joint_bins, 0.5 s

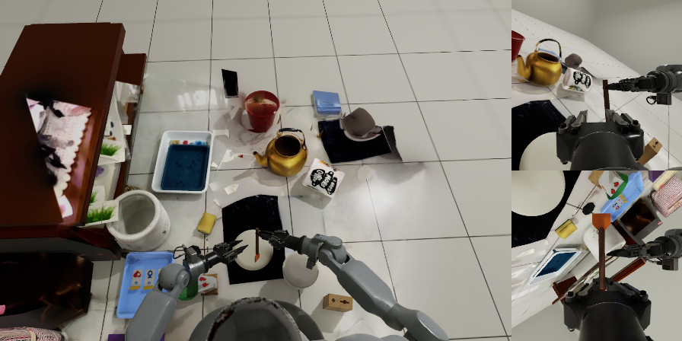R joints -48 40 -12 98 -112 16 26, 441 -25 338, 38 88 -29, -67 48 57, 12. L joints 71 -55 -14 -104 -42 24 31, 408 39 308, 47 -81 -35, -66 -58 47, 37. Camera 66 -1 1542, 48 -2 -88, -4 -100 0

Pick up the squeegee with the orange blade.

139 141 121 114 116 124 141 0 127 132 132 128 123 125 125 96
